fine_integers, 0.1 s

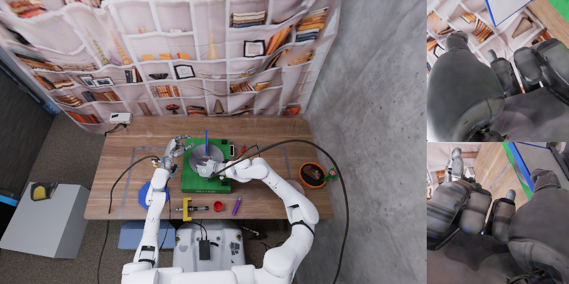R 512 12 274, 73 4 -68, -4 -99 -9, 33, tips -52 -141 232, -48 -182 231, -19 -137 132, 1 -142 128, 18 -151 119. L 629 84 308, 32 -91 -28, 86 40 -32, 41, tips -82 139 222, -81 190 223, -42 139 132, -21 145 131, -2 149 119. Camera 58 -13 1304, 49 -2 -87, -1 -100 1
51182,1245,27401,-28121,1117,-12289,3344,-5181,-14103,23202,-4762,-18201,23132,-1892,-13745,13164,71,-14203,12812,1782,-15085,11912,62902,8447,30766,8606,18019,-10648,4128,-8183,13903,22235,-8134,19037,22254,-4183,13933,13180,-2073,14472,13129,-165,14897,11914

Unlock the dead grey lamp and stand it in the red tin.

48473,2608,29805,-28291,3213,-10196,3574,-5174,-14118,23198,-4756,-18182,23127,-1897,-13755,13149,71,-14204,12811,1782,-15086,11912,62902,8449,30776,8615,18027,-10648,4354,-8183,13904,22235,-8115,18987,22250,-4183,13933,13180,-2073,14472,13129,-165,14897,11913
